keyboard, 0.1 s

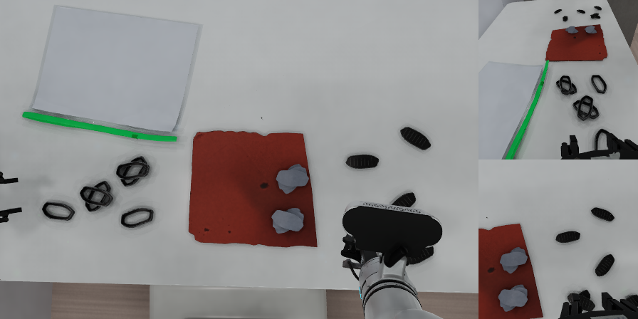R 94 725 -53, 3 96 27, 99 0 -13, 32. L -503 739 10, 66 74 15, 11 10 -99, 44. Camera 843, -14 99 9, 99 14 0

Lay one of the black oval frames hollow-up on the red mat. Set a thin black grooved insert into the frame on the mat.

R> d2 s4 k3 e1 x1 L> a1 f1 s2 k1 e2 j2 x1
